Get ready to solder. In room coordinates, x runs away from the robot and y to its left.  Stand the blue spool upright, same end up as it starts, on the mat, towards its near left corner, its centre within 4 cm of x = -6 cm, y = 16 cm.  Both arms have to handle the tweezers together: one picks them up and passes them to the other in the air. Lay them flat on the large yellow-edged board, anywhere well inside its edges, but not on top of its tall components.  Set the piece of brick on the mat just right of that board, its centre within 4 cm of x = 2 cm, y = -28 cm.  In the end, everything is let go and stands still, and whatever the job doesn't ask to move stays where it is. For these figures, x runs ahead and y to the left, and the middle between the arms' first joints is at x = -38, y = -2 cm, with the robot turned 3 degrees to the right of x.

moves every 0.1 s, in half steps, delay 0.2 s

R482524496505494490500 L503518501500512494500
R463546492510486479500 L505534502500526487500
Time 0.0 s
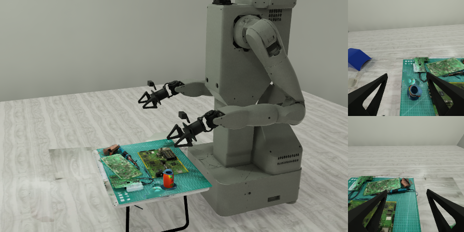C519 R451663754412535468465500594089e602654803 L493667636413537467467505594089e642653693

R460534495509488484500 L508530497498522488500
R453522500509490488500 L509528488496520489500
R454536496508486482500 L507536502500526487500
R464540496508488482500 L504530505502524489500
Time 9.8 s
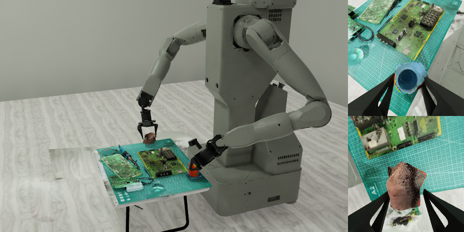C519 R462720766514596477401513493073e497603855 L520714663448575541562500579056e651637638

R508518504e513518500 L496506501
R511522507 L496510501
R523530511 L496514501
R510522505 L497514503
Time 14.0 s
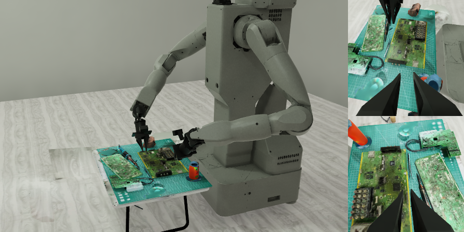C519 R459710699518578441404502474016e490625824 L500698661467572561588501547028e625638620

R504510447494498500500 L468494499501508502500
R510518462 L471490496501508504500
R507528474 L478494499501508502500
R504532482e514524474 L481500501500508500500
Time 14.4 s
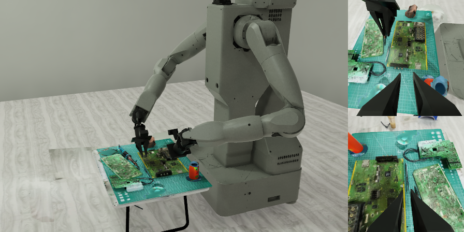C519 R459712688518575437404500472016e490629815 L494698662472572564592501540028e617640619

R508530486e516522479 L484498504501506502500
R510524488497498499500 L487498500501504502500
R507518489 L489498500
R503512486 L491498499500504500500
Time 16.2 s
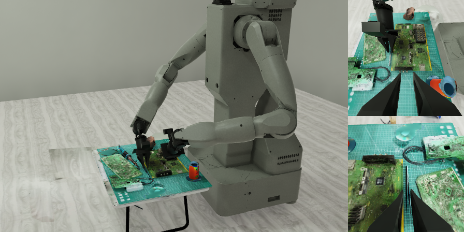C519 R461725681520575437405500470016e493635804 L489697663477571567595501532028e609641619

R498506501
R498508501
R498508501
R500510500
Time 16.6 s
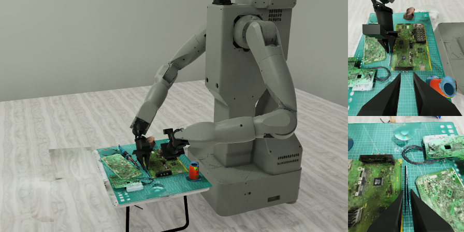C519 R461726681520575436405499470016e493636803 L489697663477571567595501532028e609641619

R499506498
R497504499
hold
hold
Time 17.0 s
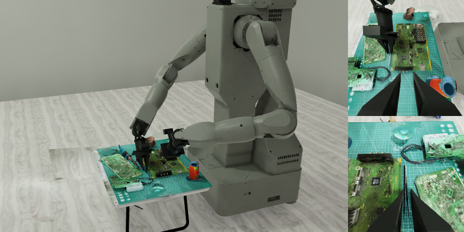C519 R460727680519575436405499470016e493636802 L489697663477571567595501532028e609641619

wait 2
R500502500500500500494
R500502500500500500494
R499502498500500500492
R497500499500500500494
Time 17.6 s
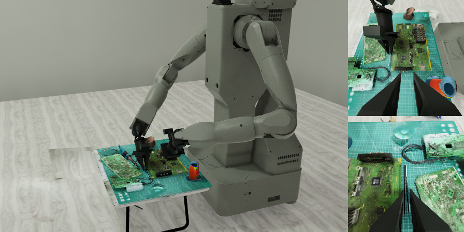C519 R460727680520574436405500470012e493636802 L489697663477571567595501532028e609641619

R497500499500500500495
R498500501500500500495
R500502500500500500495
R498490505500500500504
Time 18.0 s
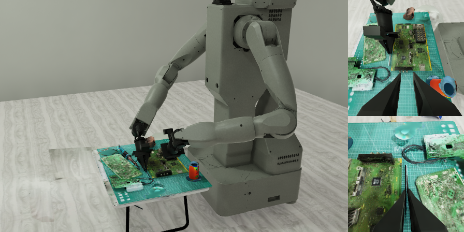C519 R460727680521574436405500469008e493636803 L489697663477571567595501532028e609642619

R495480510
R495456517 L480508520
R497436520 L462514542
R503432537 L450512555
R510438543 L452506550
R518456543 L461504533
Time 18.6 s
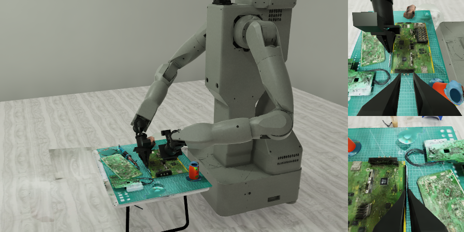C519 R462720682521575437405500469008e492634808 L486701668478571567595500531028e605644622

R520472537 L470506522
R522480530499498498500 L478506515
R524484525 L481506513
R520486520 L483502513
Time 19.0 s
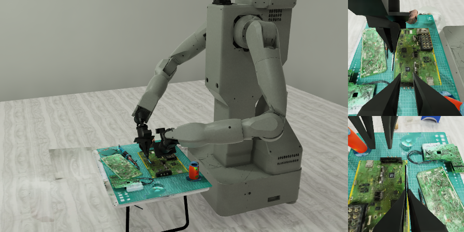C519 R463712690519575437405499470008e492630818 L479702675478570567595501531028e599648627

R517488517 L485502512
R516490515 L488502507
R514490516 L489502504
R513490517501498497500 L489502506
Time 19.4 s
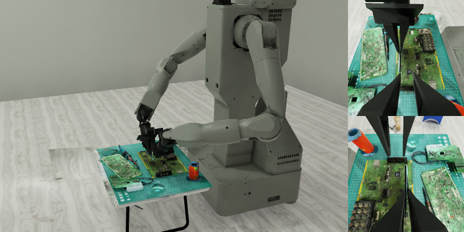C519 R467710692520574436405499468008e493629822 L477703677477571567595501531028e597649629

R512490515 L488502507
R508490510e510502511 L489500506
R507492506e509504507 L492500503
R508498505 L495500498
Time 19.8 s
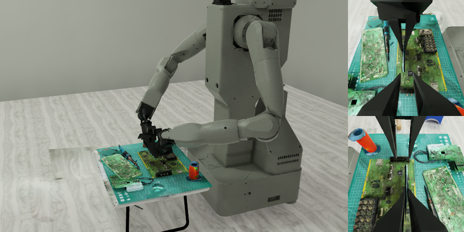C519 R468709694520575436405499468008e493628824 L476703679477571567595501531028e595649630

R510498503
R508498504
R505496502
R503496503
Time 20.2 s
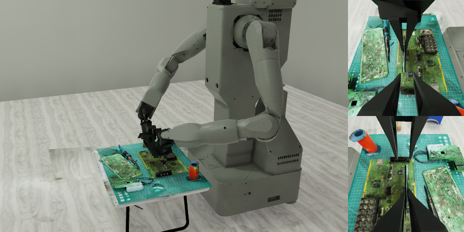C519 R468708695520574436405499468008e494629825 L475703679477571567595501531028e595649630

hold
hold
hold
hold
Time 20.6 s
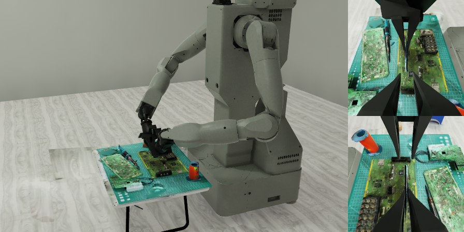C519 R469708695521574437405499468008e494628825 L475703679477571567595501532028e595649630

hold
L498508511500500500494
L494516519500498500494
L496518523500498500495
L497514522
L497510516
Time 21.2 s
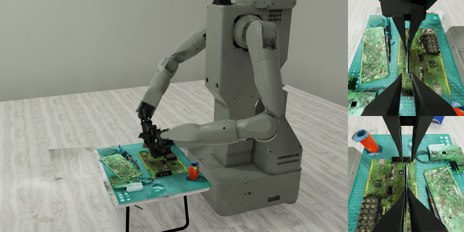C519 R469708695521574437405500468008e494628825 L474705680476571566595502533022e594650631

L498510511
L498510513500498500500
L497510514
L498510513
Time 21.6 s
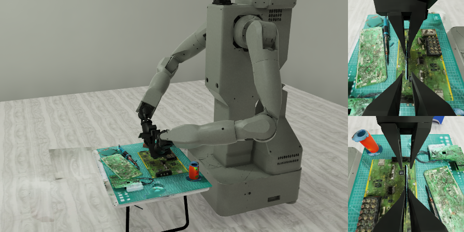C519 R469708695521574437405500468008e494628825 L473707683476571566594501533020e594651633

L502506510501500497494
L501502504500500500494
L501500502500500500490
L502500499500500500491
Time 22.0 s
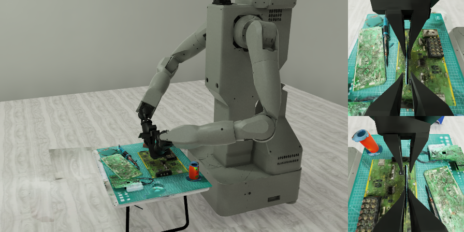C519 R469708695521574437405500468008e494628825 L473709685475571566594501534016e593652635

L503500501500500500494
L503500501500500500495
L500500500500500500495
L499500498500500500495
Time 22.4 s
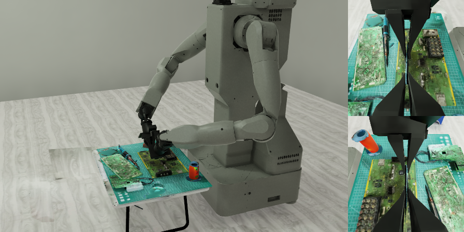C519 R469708695521574437405500468008e494628825 L473709685475571566594501534006e593652635

L500500500500500500504
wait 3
R500500500500500500518
R500500500500500500518
R500500500500500500512
hold
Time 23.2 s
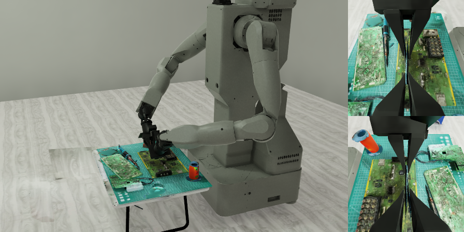C519 R469708695521574437405500468017e494628825 L473709685475571566594501534005e593652635

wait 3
R494478517
R486456537
R476446556 L506520515
R468452563 L511540530500502500500
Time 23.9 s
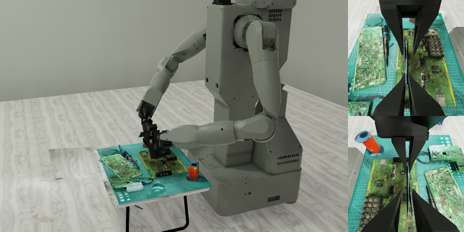C519 R470706696523574437406500467023e495627827 L473709685475571566594501534005e593652635

R473464548 L513538536
R474476550 L513542529
R473486559 L507546514
R477488553 L503542508
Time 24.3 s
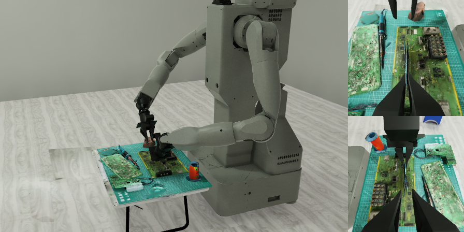C519 R465698708521575437405500468023e495621837 L474715689476571566594502533005e593653637

R476492549 L502526506
R477492541e512490526 L499514504
R482492532e511494519 L499508504
R484496527 L501508504
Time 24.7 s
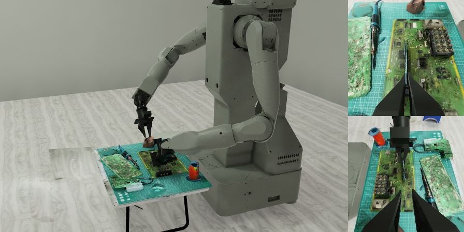C519 R461696718522575437405501468023e496616843 L475722690476572565594501534005e593654640

R499506526 L501508504
R499504520 L499506503
R497500514 L499504504
R493498515 L501504504
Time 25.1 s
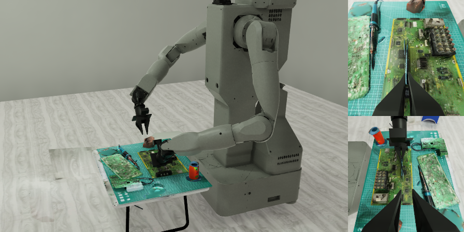C519 R459694721521575437405500468023e497615845 L475723690476572565594501534005e592654640

R493498515 L499504504
R493498515 L499506504
R493498511 L499506504
R496498506 L499502504
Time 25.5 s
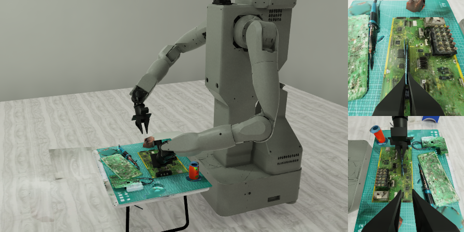C519 R458694724521575437405500468023e497614847 L475724690476572566594501534005e592655641

R496498501
hold
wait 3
L500500500500502500514
L500500500500502500513
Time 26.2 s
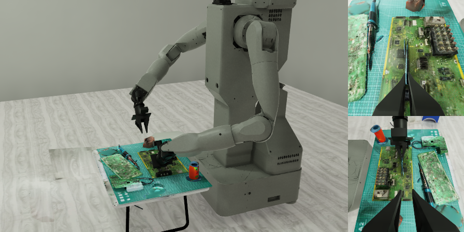C519 R458694725522575437405500468023e498613848 L475725691476571566594501533005e592655641

L500500500500500500508
hold
hold
hold
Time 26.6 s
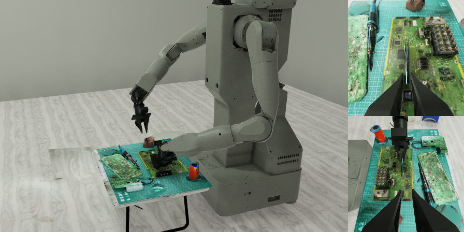C519 R458694725522575437405500468023e498613848 L475725691476571566594501533017e592655641

L502484495
L504470492
L506440483
L509422471
L510412464
L512416468
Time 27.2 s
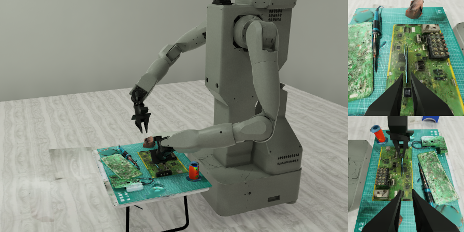C519 R458694725522575437405500468023e498613848 L475716690476571566595502532017e593654639

L511452483
L508486493
L506506498
L505506502
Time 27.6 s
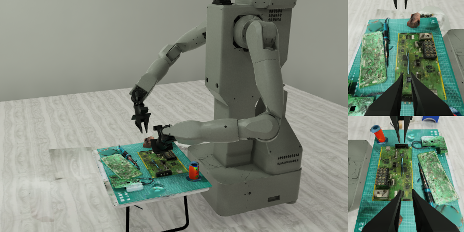C519 R458694725522575437405500468023e498613848 L476702685475571566594503533017e596650632

L504504501
hold
hold
hold
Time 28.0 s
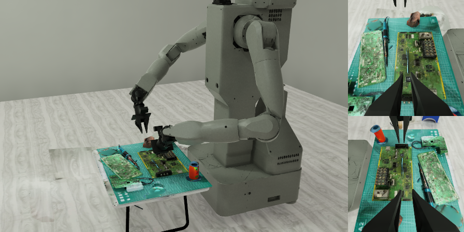C519 R458694725522575437405500468023e498613848 L476703685475571566594503533017e597650632

hold
hold
hold
hold
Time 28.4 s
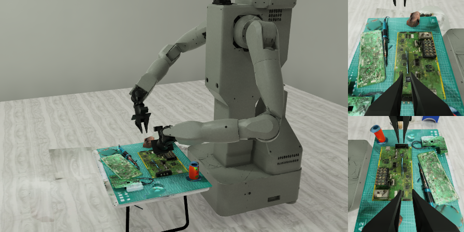C519 R458694725522575437405500468023e498613848 L476703685475571566594502533017e597650632

hold
hold
hold
hold
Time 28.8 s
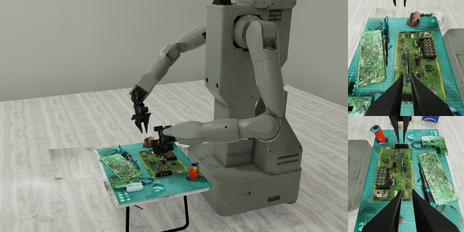C519 R458694725522575437405500468023e498613848 L476703685475571566594502533017e597650632

hold
hold
hold
hold
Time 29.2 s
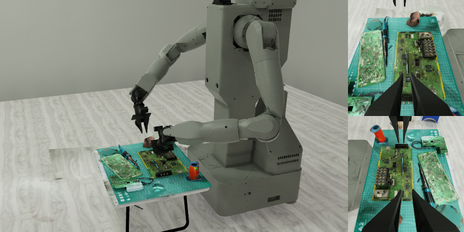C519 R458694725522575437405500468023e498613848 L476703685476571566594502533017e597650632

done
